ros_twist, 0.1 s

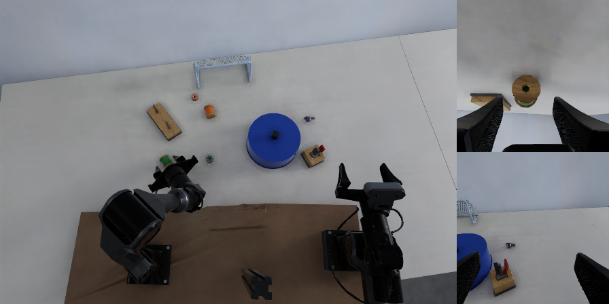R 187 -312 213, 96 -7 -27, -8 -100 -1, 100. L 288 229 40, 63 40 -67, -52 85 1, 56. Camera -11 44 991, 33 -1 -95, -7 -100 -1

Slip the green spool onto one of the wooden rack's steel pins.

right_twist: {linear: {x: 0.000, y: 0.000, z: 0.000}, angular: {x: 0.00, y: 0.00, z: 0.00}}
right_gripper: {position: 0.100}
left_twist: {linear: {x: 0.005, y: 0.004, z: -0.017}, angular: {x: 0.00, y: 0.00, z: 0.00}}
left_gripper: {position: 0.055}
